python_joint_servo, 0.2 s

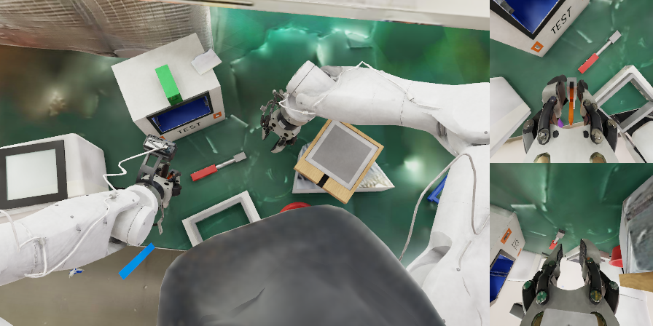R joints 6 -47 -30 -86 108 49 5, 401 -163 84, -8 37 -93, -84 -53 -14, 31. L joints -29 -63 62 -115 -30 20 5, 394 110 128, 40 -35 -84, -65 -76 1, 19. Camera 179 -8 1038, 19 -7 -98, -34 -94 0
right.servo_j([0.099, -0.817, -0.526, -1.498, 1.879, 0.860, 0.081])
right.gripper.move(0.031)
left.servo_j([-0.503, -1.104, 1.077, -2.011, -0.520, 0.353, 0.080])
left.gripper.move(0.019)

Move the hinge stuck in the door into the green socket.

right.servo_j([0.114, -0.835, -0.561, -1.414, 1.715, 0.883, 0.255])
right.gripper.move(0.032)
left.servo_j([-0.520, -1.094, 1.110, -2.026, -0.451, 0.336, 0.120])
left.gripper.move(0.000)
